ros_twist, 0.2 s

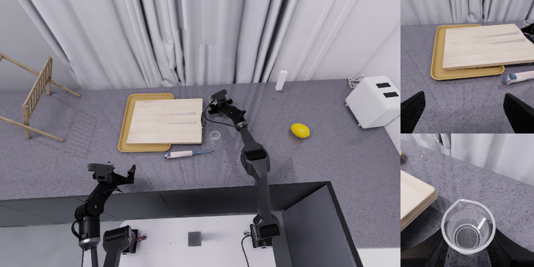R 649 -133 28, 73 41 -55, 50 -86 3, 42. L 240 273 163, 86 -14 -50, -17 -99 -1, 99. Camera -100 -40 950, 52 -1 -86, -4 -100 -1

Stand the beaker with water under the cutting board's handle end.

right_twist: {linear: {x: 0.001, y: 0.000, z: 0.007}, angular: {x: 0.00, y: -0.02, z: -0.01}}
right_gripper: {position: 0.042}
left_twist: {linear: {x: 0.000, y: 0.000, z: 0.000}, angular: {x: 0.00, y: 0.00, z: 0.00}}
left_gripper: {position: 0.100}
